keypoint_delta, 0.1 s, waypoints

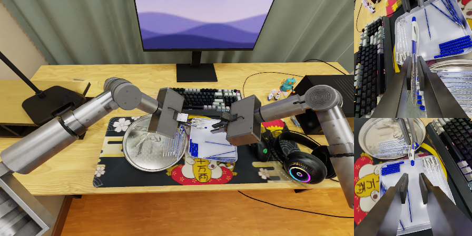R 141 489 303, -61 77 20, 31 0 95, 17. L 44 501 330, 66 74 14, -23 37 -90, 8. Camera 567, 0 81 58, 100 0 0

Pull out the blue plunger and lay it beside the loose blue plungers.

R485509503500499504498499495 L500499500501498507498504493
